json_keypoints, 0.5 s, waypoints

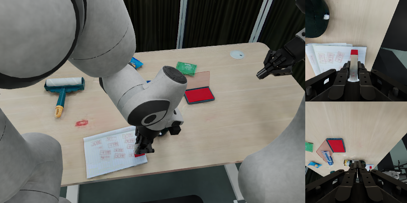R 460 -398 192, -10 70 -71, -99 -14 0, 2. L 261 65 66, -4 32 -95, -98 -22 -3, 14. Camera -138 40 740, 67 -4 -74, -7 -100 -1
{"right": {"points": [472.6, -482.4, 276.4, 471.1, -396.7, 191.7, 449.8, -399.7, 191.8]}, "left": {"points": [265.7, 26.7, 179.8, 243.9, 61.5, 65.7, 277.4, 69.1, 66.8]}}

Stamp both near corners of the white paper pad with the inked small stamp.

{"right": {"points": [472.5, -482.5, 276.2, 470.6, -396.9, 191.6, 450.4, -399.7, 191.6]}, "left": {"points": [269.7, 31.1, 168.8, 252.2, 65.1, 54.6, 271.7, 69.2, 54.6]}}
